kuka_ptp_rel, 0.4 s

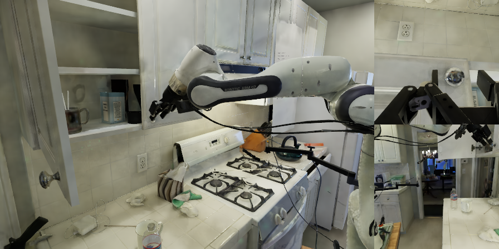R joints -2 2 3 -92 -14 138 20, 732 -21 513, 68 -14 -72, 21 98 0, 56. Camera 251 659 667, 44 -87 -22, -89 -45 0

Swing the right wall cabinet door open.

PTP_REL {A1 -0.18, A2 0.90, A3 0.06, A4 0.32, A5 -0.11, A6 0.58, A7 0.07}
GRIP(56.0)
